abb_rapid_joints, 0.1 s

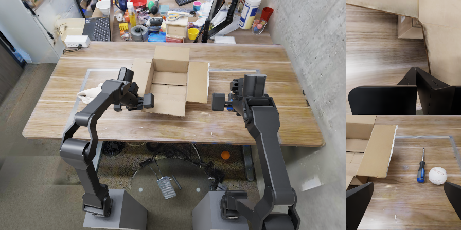R joints 0 70 73 -45 1 0, 351 -250 276, 75 -1 -66, 0 -100 0, 86. L joints -11 109 87 -48 14 -12, 418 129 106, 28 -29 -92, -6 -96 29, 0. Camera -83 -30 854, 53 1 -85, 2 -100 0
T_ROB_R: MoveAbsJ [0.4,70.4,73.3,-44.6,0.9,0.3], vmax, fine, tool0;
T_ROB_R: g_MoveTo 86.0;
T_ROB_L: MoveAbsJ [-10.9,109.1,86.9,-48.3,13.7,-12.2], vmax, fine, tool0;
T_ROB_L: g_MoveTo 0.0;

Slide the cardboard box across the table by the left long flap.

T_ROB_L: MoveAbsJ [-17.3,108.0,86.0,-48.7,10.0,-19.8], vmax, fine, tool0;
